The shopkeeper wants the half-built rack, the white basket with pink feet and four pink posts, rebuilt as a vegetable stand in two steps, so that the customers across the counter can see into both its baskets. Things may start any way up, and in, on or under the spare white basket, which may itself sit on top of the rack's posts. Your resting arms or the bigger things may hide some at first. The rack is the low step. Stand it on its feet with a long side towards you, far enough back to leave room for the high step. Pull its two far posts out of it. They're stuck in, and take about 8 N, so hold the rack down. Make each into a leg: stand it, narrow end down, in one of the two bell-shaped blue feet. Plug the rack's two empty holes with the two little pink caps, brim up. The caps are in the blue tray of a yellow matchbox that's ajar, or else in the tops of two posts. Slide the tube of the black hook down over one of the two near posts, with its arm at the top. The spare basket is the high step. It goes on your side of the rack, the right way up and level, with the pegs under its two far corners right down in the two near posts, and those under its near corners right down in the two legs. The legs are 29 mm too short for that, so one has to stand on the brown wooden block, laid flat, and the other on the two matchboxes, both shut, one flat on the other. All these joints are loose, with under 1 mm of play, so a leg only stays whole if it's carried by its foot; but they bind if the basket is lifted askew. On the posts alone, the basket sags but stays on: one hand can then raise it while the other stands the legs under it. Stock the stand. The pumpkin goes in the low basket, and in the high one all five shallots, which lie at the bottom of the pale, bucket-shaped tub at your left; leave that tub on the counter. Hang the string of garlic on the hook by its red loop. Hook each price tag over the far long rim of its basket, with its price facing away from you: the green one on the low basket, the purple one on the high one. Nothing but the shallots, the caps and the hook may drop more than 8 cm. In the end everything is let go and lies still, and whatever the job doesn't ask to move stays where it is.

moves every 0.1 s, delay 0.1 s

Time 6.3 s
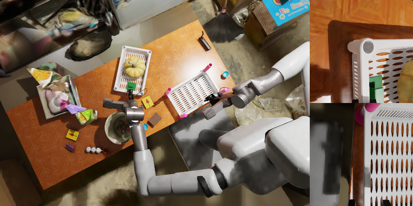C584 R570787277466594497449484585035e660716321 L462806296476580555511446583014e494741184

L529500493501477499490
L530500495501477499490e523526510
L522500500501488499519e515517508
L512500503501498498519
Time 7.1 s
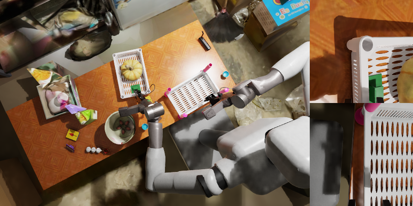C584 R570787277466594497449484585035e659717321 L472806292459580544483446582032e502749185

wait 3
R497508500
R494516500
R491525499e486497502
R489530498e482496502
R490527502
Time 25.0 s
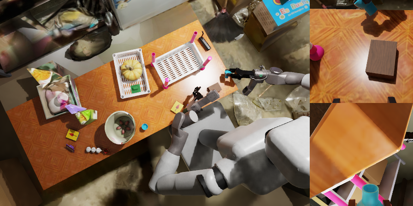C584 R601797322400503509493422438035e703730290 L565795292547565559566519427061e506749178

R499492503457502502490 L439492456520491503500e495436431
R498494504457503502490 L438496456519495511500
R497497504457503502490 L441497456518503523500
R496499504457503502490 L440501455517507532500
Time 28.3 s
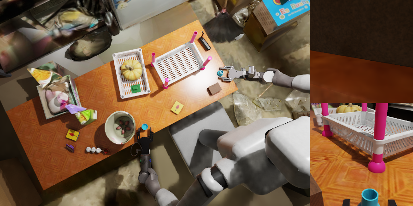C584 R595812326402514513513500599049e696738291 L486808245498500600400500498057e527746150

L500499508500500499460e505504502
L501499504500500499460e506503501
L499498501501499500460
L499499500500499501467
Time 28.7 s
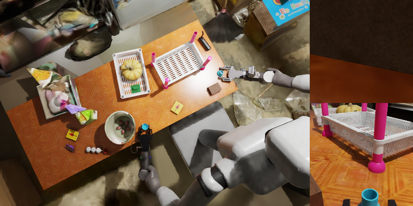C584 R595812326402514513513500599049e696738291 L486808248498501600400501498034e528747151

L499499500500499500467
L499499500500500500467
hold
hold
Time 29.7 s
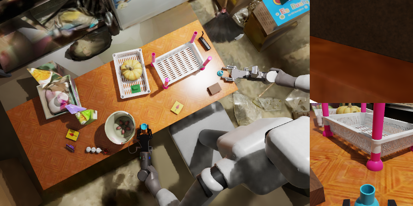C584 R600810326402515514514500599049e700733291 L485802248496501600402522496034e527744148

R502448506495507489500 L504486500500500456490
R489440510494508486500 L504487501499500456490
R480430513494508487489 L506489501499500456490
R479432513494508486489 L505491502499500455490
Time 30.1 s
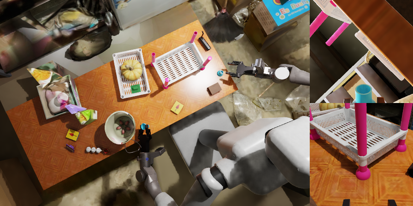C584 R601792329409536523527506596047e711713290 L485797248497503600437577496034e525738144

R473436518495509485493 L507494503498499455490e490486494
R467440523495510485500 L508496504498499456490e491486495
R457449530495509485500 L514501505497500456490
R448459535495509485500 L513503506497499455490
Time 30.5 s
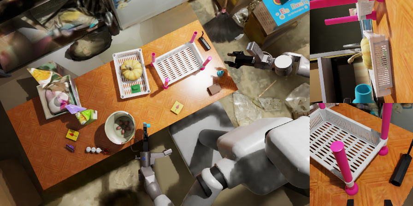C584 R592773338427562530544508589039e710706293 L486794250497507600499600493034e522733142

R442471539495509486500e424563550 L515504508497499455490
R438478540495508488500e409548548 L517507509496499456490
R439488538493508489500 L517511509496498456490
R441491540494508487500 L517514508497498456490
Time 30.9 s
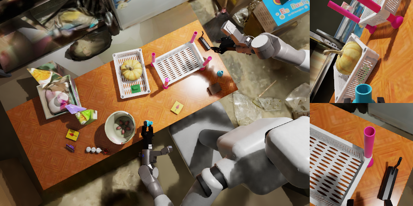C584 R573766354449580532558504581039e683724310 L490797253499513599562578491034e519731142

R452493532496507490500 L517518508497497456490
R463493523497505493500e445472517 L515522507496497456490
R482496512499502496500e475473512 L515527506496498460490e490509513
R494494507 L513529505497498465490e499516512
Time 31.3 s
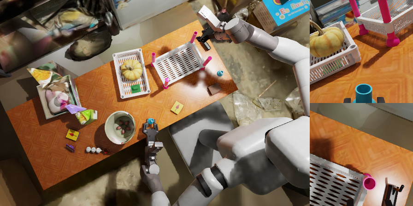C584 R557765365463588530566502575039e655721319 L495804256502516599597523494034e512730146

R499497501 L508523503499498481490
Re502485504 L504517502499500496490
Re503481505 L501508501500500500517
R502497503 L502503500500500500517
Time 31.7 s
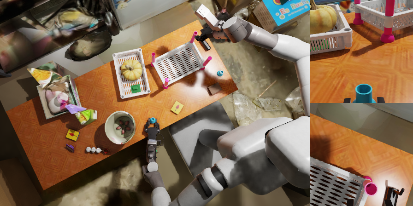C584 R556764365464588530566501575039e654716321 L497812257504518598600500496034e512735149

R500498502 L503501500500500499514
L502501500
L503501500
L503501500
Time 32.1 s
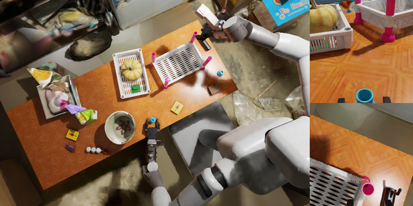C584 R556764366464588531566500575039e655714322 L497812257504517598600500496049e512735149

L503501500
L502501500
L502501500
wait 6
L500496490
L499492480
L491486465497496501500
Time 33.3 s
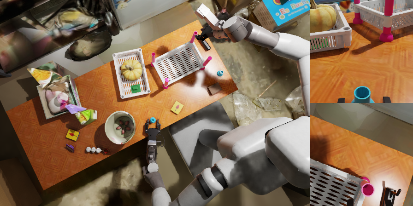C584 R556764366464588531566500575039e655714322 L497812254504517598600499496049e512732148

L483481455494492502500
L475477450489487503500e497443475
L467476449486483504500e502438477
L459476453485481505473
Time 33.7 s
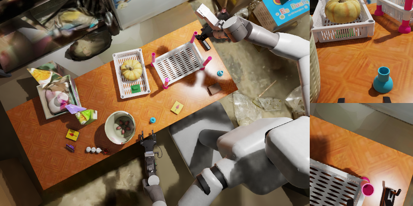C584 R556764366464588531566500575039e655714322 L487804237487528595599504512049e511716140

L453480457484480504473
L446484468484480504483e535476478
L438486476485479506500e537494481
L431486488487479507500
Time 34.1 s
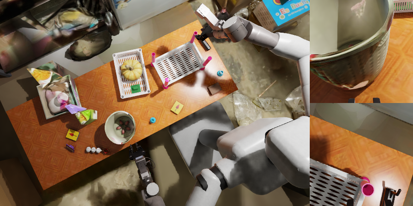C584 R556764366464588531566500575039e655714322 L466799220459548577591516539023e517700134

L431490497488480506500
L432492502488482506500e494529506
L432493504488483506500e490538510
L427491502489480507500
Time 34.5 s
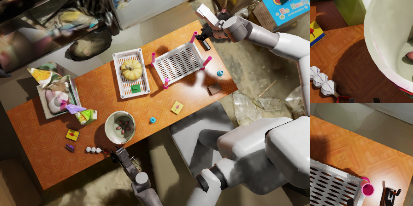C584 R556764366464588531566500575039e655714322 L439798215436559550575532558023e516706135

L428493503488481506500
L430495504487482505500
L429494502486482506500
L442493503489487506500e465514543
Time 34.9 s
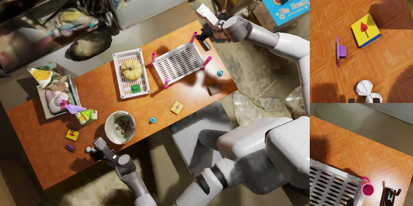C584 R556764366464588531566500575039e655714322 L410798213422561516553549569023e502715147

L455492503492491505500e481519532
L477497503497494502500
L491496504
L499498501
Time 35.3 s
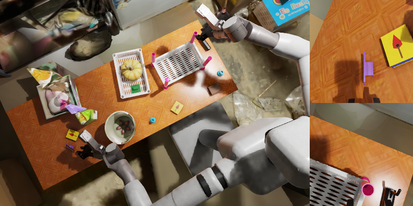C584 R556764366464588531566500575039e655714322 L396796214418558501542558570023e494720158

hold
L500500500
hold
hold
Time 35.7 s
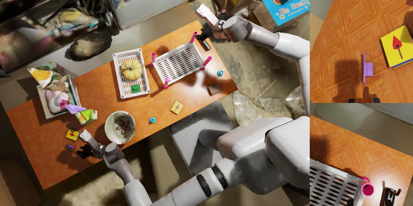C584 R556764366464588531566500575039e655714322 L396796214418558501542558570023e494720159

hold
hold
L492505499500501500500
L486510499500502500500
L479516498500502500500
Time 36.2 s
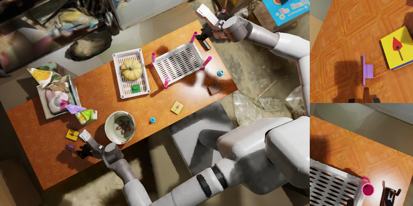C584 R556764366464588531566500575039e655714322 L394798214418558502543558569023e493721160

L474520499500503500500
L475519500
L479516501
L485511502
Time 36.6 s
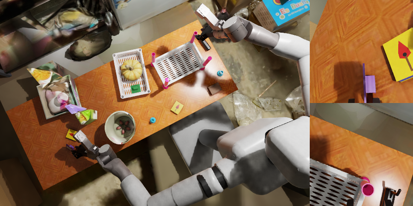C584 R556764366464588531566500575039e655714322 L385805214418558505545559567023e493727166

L490507501
L494503501501500500478
L498501501501500500478
L500500500500500500489
